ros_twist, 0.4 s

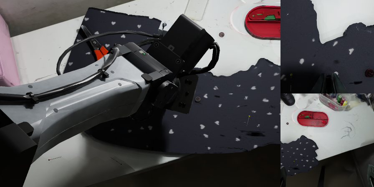R 279 -271 312, 47 1 -88, 3 -100 0, 98. L 282 22 36, 35 -9 -93, -28 -96 -2, 9. Camera -1 3 708, 38 10 -92, 3 -100 -9

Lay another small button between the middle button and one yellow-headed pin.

right_twist: {linear: {x: 0.000, y: 0.000, z: 0.000}, angular: {x: 0.00, y: 0.00, z: 0.00}}
right_gripper: {position: 0.098}
left_twist: {linear: {x: 0.000, y: -0.001, z: -0.028}, angular: {x: 0.00, y: 0.00, z: -0.01}}
left_gripper: {position: 0.005}
